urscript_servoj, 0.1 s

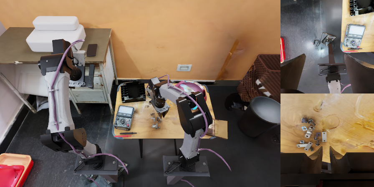R joints 24 102 67 -53 0 -4, 259 -115 38, 3 2 -100, 47 -88 0, 15. L joints 10 85 111 -88 6 11, 273 269 312, 48 -1 -88, -3 -100 -1, 87. Camera -178 -24 905, 57 4 -82, 2 -100 -3
servoj([0.4233, 1.7854, 1.1686, -0.9195, -0.0032, -0.0686]) # right
rq_move(210) # right
servoj([0.1766, 1.4842, 1.9394, -1.5314, 0.0994, 0.1867]) # left
rq_move(0) # left

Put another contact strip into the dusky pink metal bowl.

servoj([0.4383, 1.8172, 1.1671, -0.9029, 0.0039, -0.0544]) # right
rq_move(213) # right
